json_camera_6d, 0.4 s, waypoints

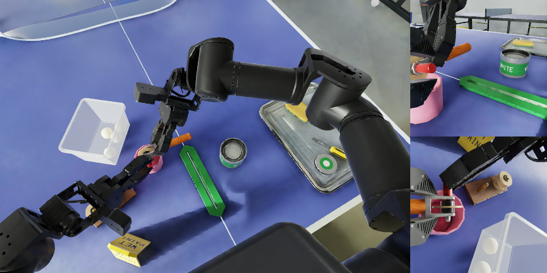R -153 37 714, -43 74 52, -38 -67 64, 33. L -173 81 681, 52 -46 72, -23 73 64, 34. Camera 756, 0 -43 -90
{"right": {"position": [-0.153, 0.037, 0.714], "rotation": [-0.819, -0.082, -0.568, -0.377, -0.670, 0.640], "gripper": 0.033}, "left": {"position": [-0.173, 0.081, 0.681], "rotation": [0.819, 0.502, -0.279, -0.232, 0.734, 0.639], "gripper": 0.034}}

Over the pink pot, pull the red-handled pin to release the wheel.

{"right": {"position": [-0.153, 0.037, 0.714], "rotation": [-0.821, -0.076, -0.566, -0.377, -0.672, 0.637], "gripper": 0.000}, "left": {"position": [-0.173, 0.078, 0.685], "rotation": [0.822, 0.499, -0.272, -0.237, 0.736, 0.634], "gripper": 0.000}}
